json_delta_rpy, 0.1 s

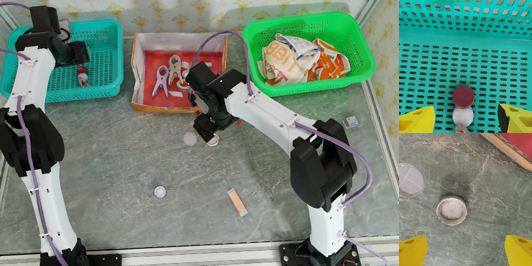R 352 -64 83, 12 1 -99, 58 -81 6, 66. L 608 360 93, 53 6 -85, 16 -99 3, 53. Camera 1 -2 858, 39 -1 -92, -6 -100 -1

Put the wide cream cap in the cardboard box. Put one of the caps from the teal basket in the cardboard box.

{"right": {"position": {"x": -1.7, "y": -0.7, "z": -5.2}, "rotation": {"roll": 0.0, "pitch": 0.1, "yaw": 0.2}, "grip": 0.72}, "left": {"grip": 0.58}}
